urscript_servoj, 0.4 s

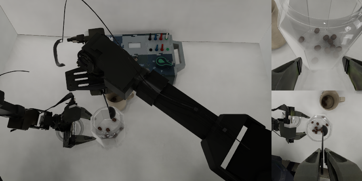R joints 54 17 -22 -4 88 42, 281 80 321, 11 7 -99, 23 -97 -4, 2. L joints 5 26 50 -80 55 161, 271 148 56, 6 -80 -59, -99 -10 2, 66. Camera -4 -13 869, 47 1 -88, 3 -100 0
servoj([0.9495, 0.2961, -0.3780, -0.0708, 1.5380, 0.7279]) # right
rq_move(246) # right
servoj([0.0802, 0.4452, 0.8689, -1.3938, 0.9686, 2.8097]) # left
rq_move(3) # left

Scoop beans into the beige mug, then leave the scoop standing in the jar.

servoj([0.9076, 0.2839, -0.1142, -0.0382, 1.2750, 0.4895]) # right
rq_move(255) # right
rq_move(0) # left
